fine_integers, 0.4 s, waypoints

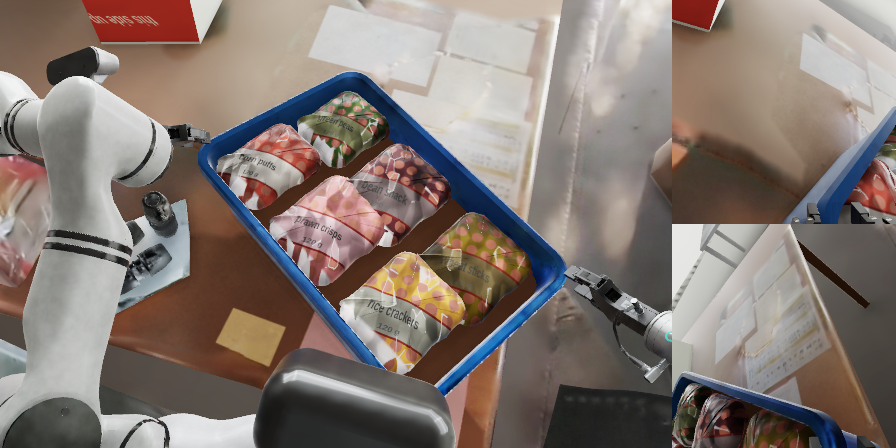R 397 -289 189, 59 51 -62, -17 -68 -72, 35. L 465 337 197, 58 -35 -74, 11 -86 49, 33. Camera 1 -2 952, 45 9 -89, 27 -96 3
39654,-28857,18861,-22767,5117,-6623,3541,46475,33739,19701,25447,3552,7754,3275

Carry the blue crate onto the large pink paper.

37423,-27811,19325,-22152,8591,-7104,3649,47422,32982,20493,27089,-2264,4475,3263
